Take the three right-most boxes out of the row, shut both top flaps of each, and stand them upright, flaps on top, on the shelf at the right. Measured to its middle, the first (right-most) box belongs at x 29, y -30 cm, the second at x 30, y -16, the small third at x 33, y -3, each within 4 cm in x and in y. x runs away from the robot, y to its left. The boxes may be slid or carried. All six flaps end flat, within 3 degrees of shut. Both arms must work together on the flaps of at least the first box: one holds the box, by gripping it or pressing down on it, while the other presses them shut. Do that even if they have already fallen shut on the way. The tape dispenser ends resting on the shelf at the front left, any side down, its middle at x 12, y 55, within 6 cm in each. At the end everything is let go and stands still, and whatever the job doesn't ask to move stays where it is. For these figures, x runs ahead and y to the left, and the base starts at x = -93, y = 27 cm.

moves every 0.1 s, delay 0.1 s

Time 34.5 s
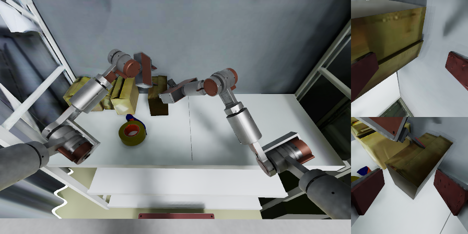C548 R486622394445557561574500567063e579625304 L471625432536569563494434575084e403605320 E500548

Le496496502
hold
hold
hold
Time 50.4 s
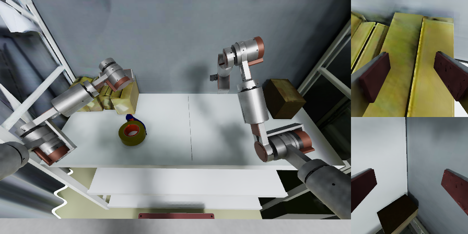C548 R557619410521575563501436577084e576614310 L423633429484574566597500523054e384603320 E500548

L515500498500500497500
L514500498501500497500
L515501498501500497500
L515501498500500497500
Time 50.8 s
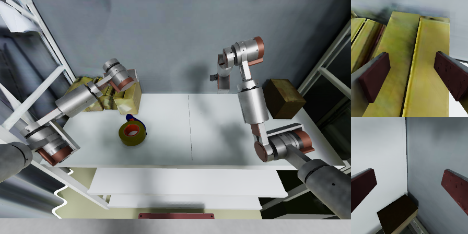C548 R557619410521575563501436577084e576614310 L429633428486573566597498523054e387604320 E500548

L515501498500500497500
L514500498
L519507497e515504500
L517502498
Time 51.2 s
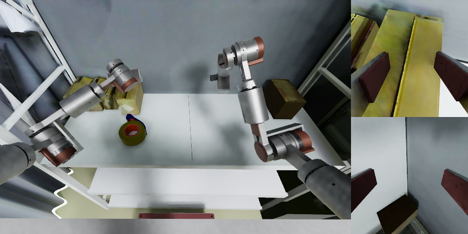C548 R557619410521575563501436577084e576614310 L434633427489573567597495522054e390605320 E500548

L515502498
L515501498
L515501498
L513501498
